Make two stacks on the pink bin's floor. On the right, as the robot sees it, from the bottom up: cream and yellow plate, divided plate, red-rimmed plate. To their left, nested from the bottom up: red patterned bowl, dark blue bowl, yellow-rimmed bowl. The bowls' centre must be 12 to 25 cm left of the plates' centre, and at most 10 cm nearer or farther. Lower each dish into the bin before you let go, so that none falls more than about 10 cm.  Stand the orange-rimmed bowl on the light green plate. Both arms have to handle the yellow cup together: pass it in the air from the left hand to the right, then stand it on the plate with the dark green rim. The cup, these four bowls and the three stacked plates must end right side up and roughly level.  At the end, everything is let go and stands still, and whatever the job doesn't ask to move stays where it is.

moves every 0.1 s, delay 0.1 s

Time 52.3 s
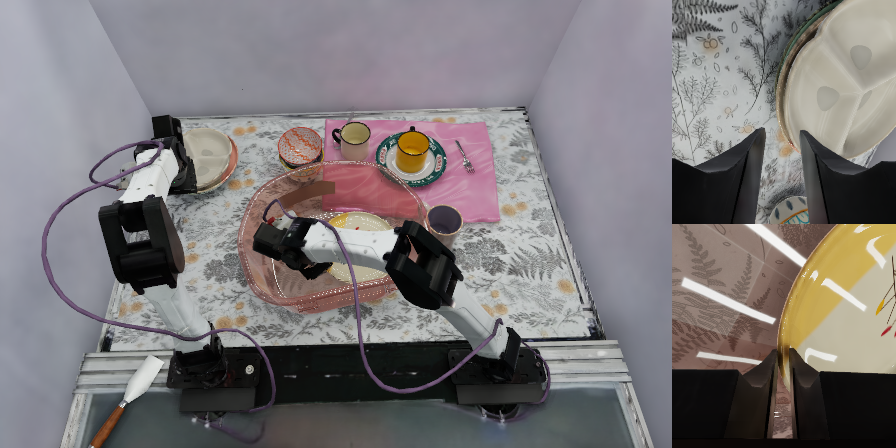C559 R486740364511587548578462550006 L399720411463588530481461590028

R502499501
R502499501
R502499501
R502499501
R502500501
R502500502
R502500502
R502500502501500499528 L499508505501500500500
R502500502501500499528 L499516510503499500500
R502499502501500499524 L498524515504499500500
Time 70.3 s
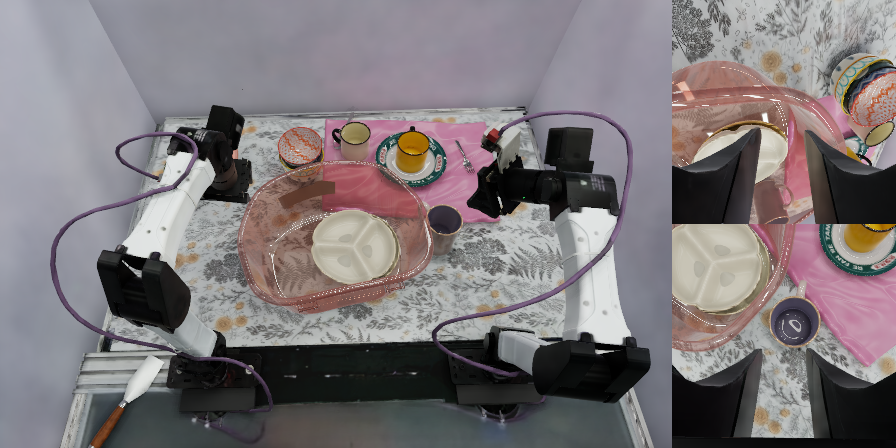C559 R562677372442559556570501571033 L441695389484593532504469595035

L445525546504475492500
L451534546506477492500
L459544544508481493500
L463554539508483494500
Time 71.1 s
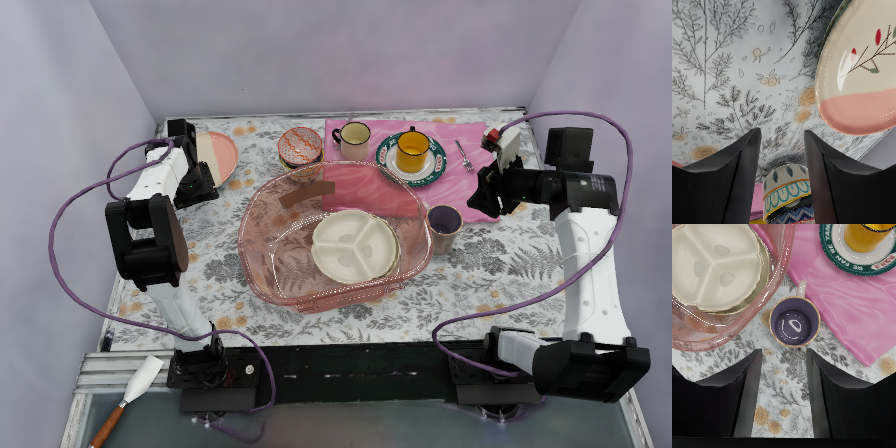C559 R562677372442559556570501571033 L413725409483596523462472588035

L493508519507498500500
L495500512505499500500
L496497506504499500500
L496497504
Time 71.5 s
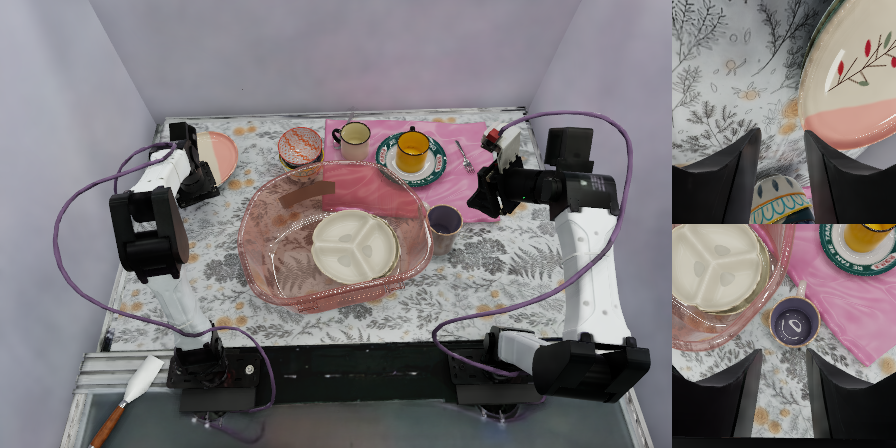C559 R562677372442559556570501571033 L412729414483595527460469586035

L496497502
L497498501
L497498501
L499498500
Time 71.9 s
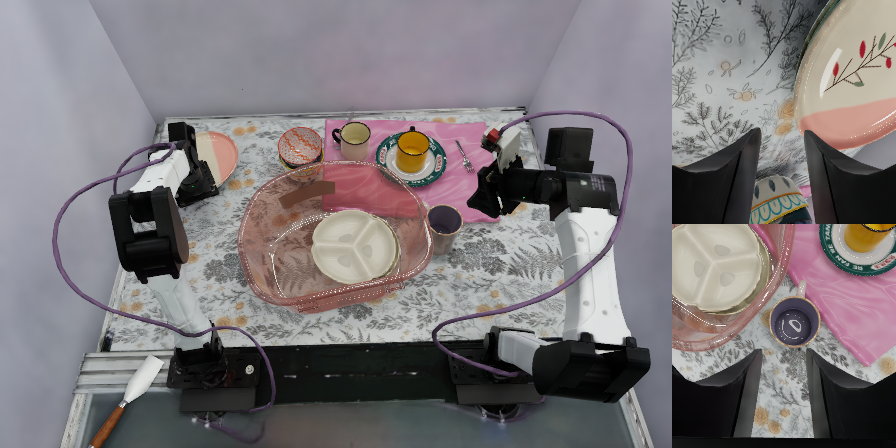C559 R562677372442559556570501571033 L411729415483595528460468586035

L500497501
L500497500
L500497500
L500497500
L500497500
L500497500
L500498500
L500497500
L500503506501497498492
L501508512502494496492
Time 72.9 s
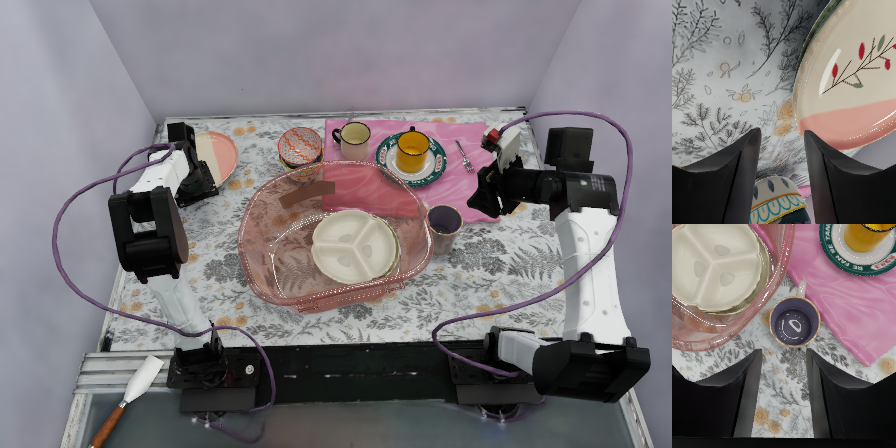C559 R562677372442559556570501571033 L411730415483594528459467585034

L500514516503492495494
L499520519503492494500
L498523518501495496500
L497522516500497497500
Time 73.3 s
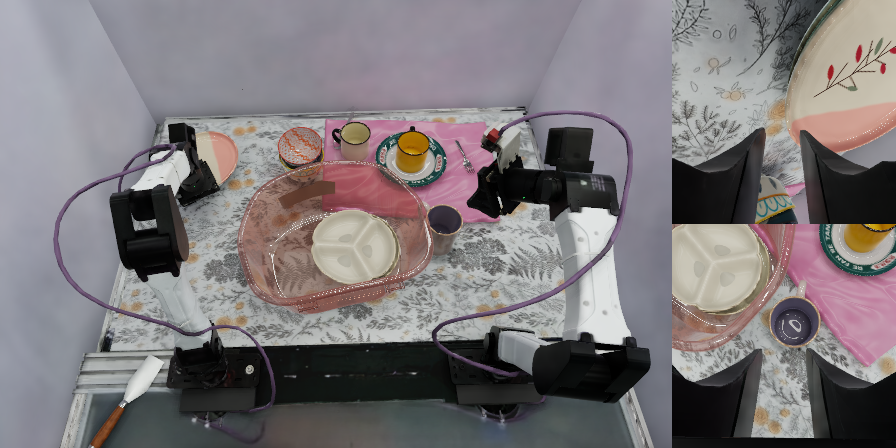C559 R562677372442559556570501571033 L411732418485594530453467581028

L497518515
L496514516
L497508515
L497504514
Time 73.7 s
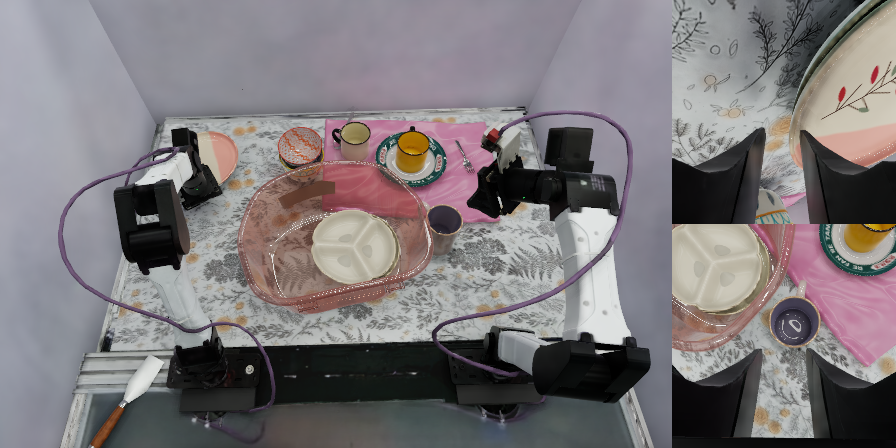C559 R562677372442559556570501571033 L411738419486595528450469581028

L498501512
L498500511
L498501510
L498501510
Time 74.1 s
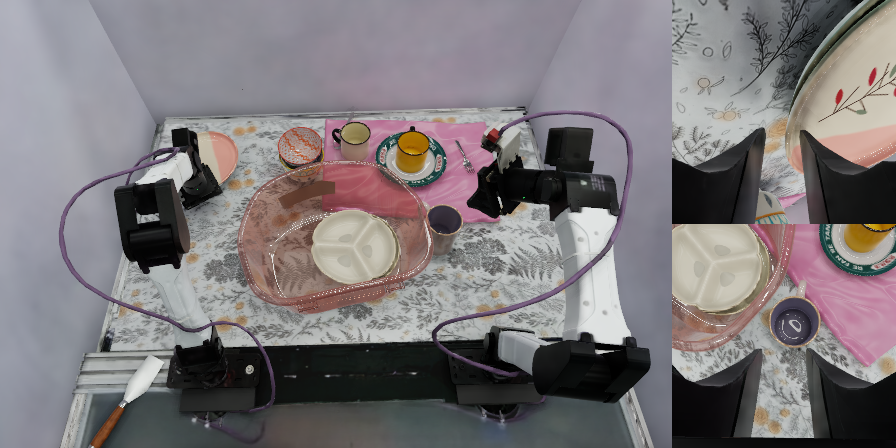C559 R562677372442559556570501571033 L410738420486595529450468581028

L499502508
L499502504
hold
hold
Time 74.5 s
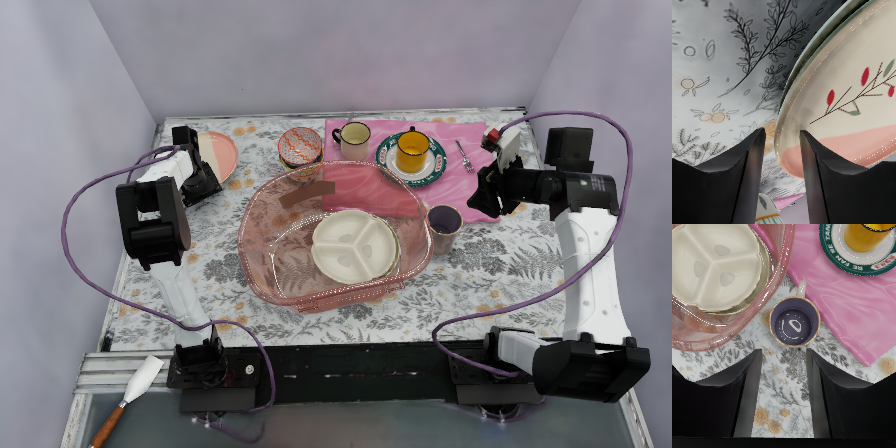C559 R562677372442559556570501571033 L410738422486595529450468581028

hold
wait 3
L501500499500500500472
L501500499500500500472
L501501499500500500483
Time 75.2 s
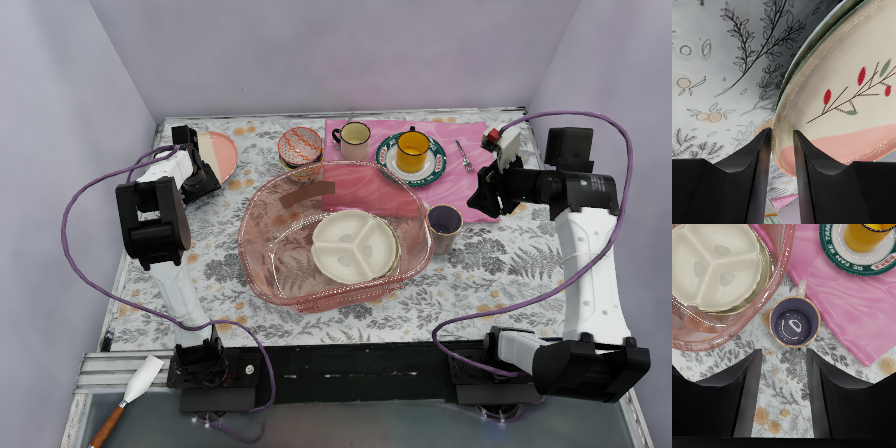C559 R562677372442559556570501571033 L410738423486594530450467580016

L502502496499501500487
L502502496499501500487
L502503496499501500487
L502502497
L502502497
L502502497
L501502496
L501502497
L501502497
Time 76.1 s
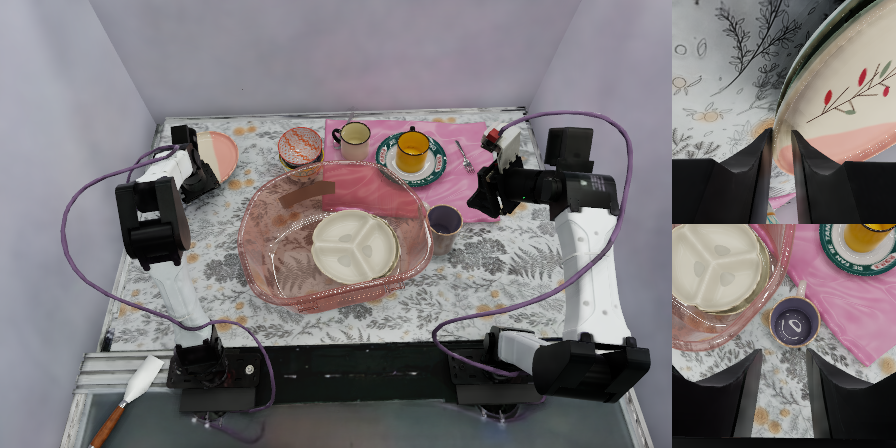C559 R562677372442559556570501571033 L409738423486594531449467579014

L500496500501500500490
L499489504503500501490
L498474507504500501490
L498460510506500501490
L497443512507500502490
L497427514508500502490
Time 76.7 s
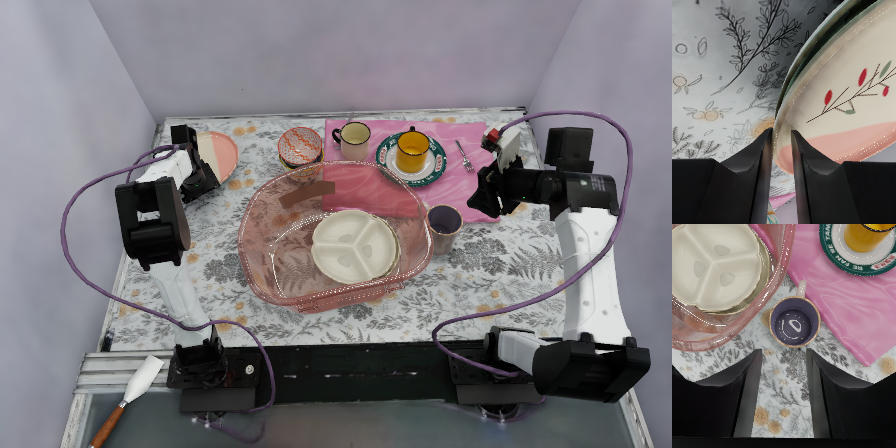C559 R562677372442559556570501571033 L409737423486594530449467579013

L496420515509500502489
L495419515509500502493
L497431512509500501495
L500500500500500500500
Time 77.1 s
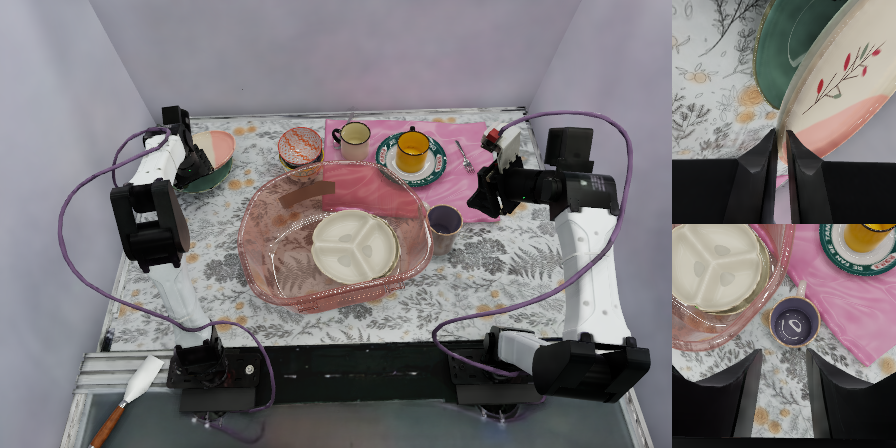C559 R562677372442559556570501571033 L409723424486595530450468580005

L500500500500500500500
L499500504
L498485511505500501496
L498484514506500501496
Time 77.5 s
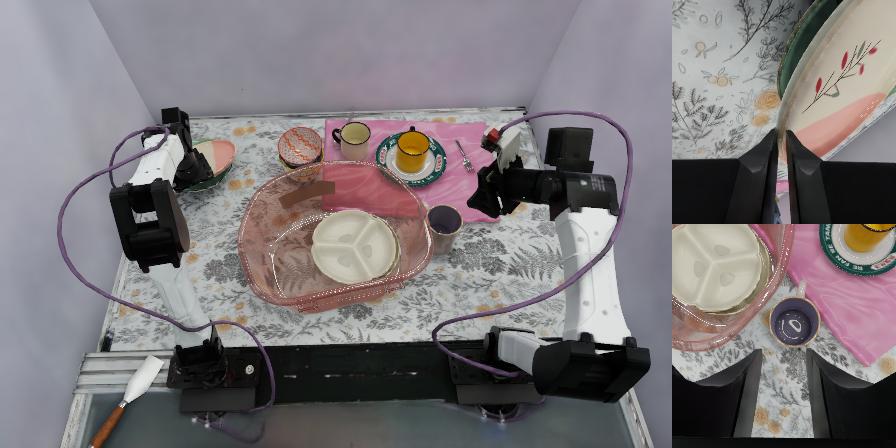C559 R562677372442559556570501571033 L409726420487596524449473582005

L498484514506500501496
L498484514507500501496
L498484514507500501496
L498484514506500501496
L498485514506500501496
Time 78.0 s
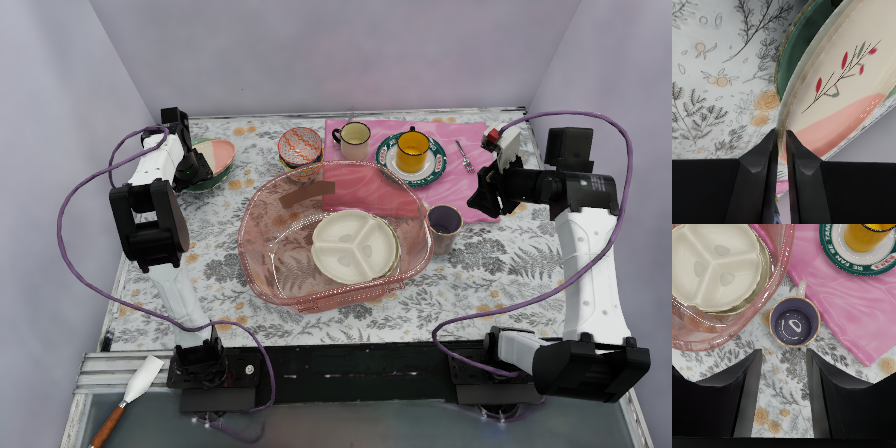C559 R562677372442559556570501571033 L409725420487596524449473582005

L498486513506500501496
L498489512506500501496
L498491510506500501496
L498492509505500501496
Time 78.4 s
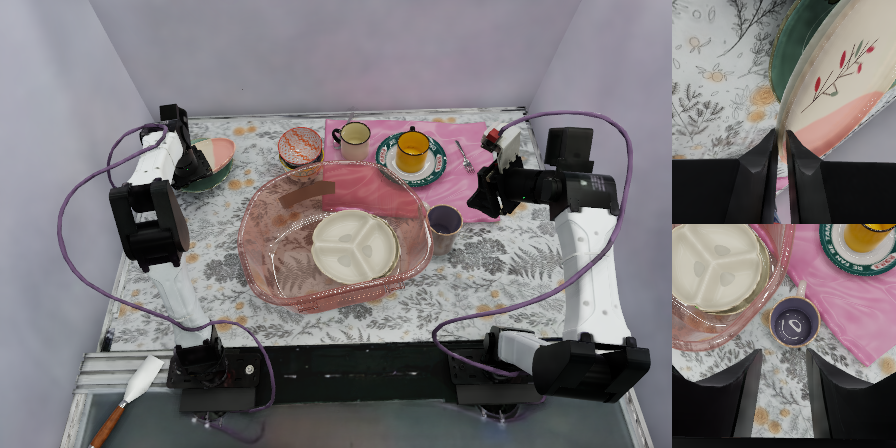C559 R562677372442559556570501571033 L409724421487596525449472582005

L498492508505500501496
L498493508505500501496
L498493507504500501496
L499494505503499501496
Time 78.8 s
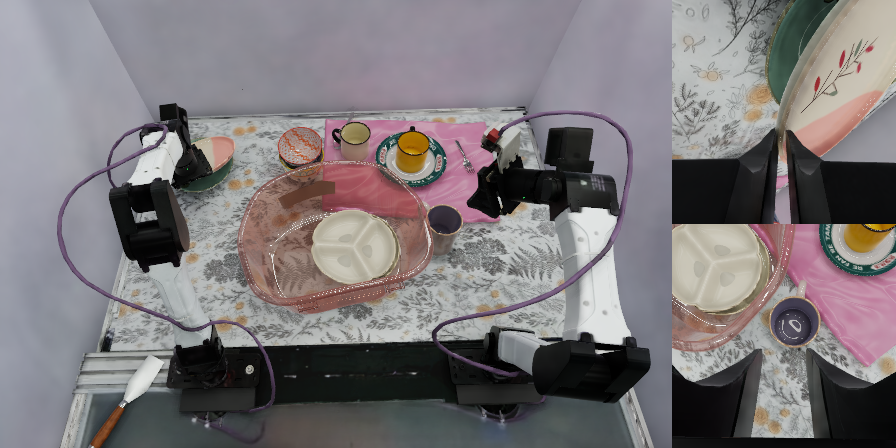C559 R562677372442559556570501571033 L409723422487596526450471581005

L499495503
L500496500
L500498498
L500498497
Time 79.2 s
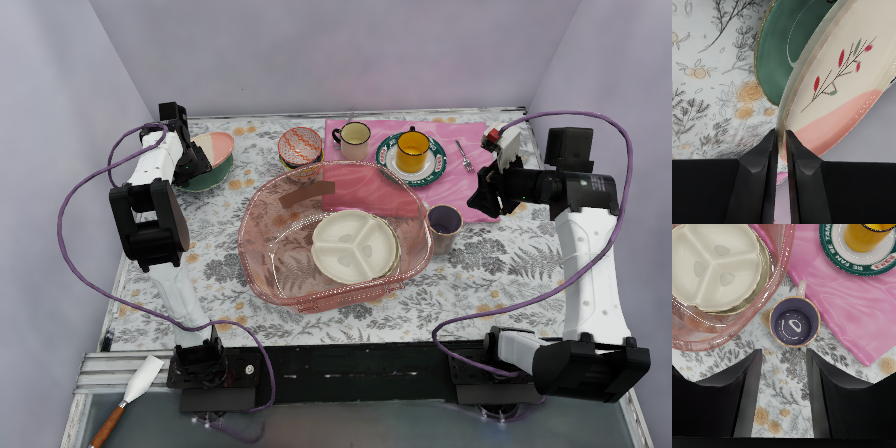C559 R562677372442559556570501571033 L409722424487595529450468580005

L500499496
L500499496
L500500496
L500500496
L500499497
L500499497
hold
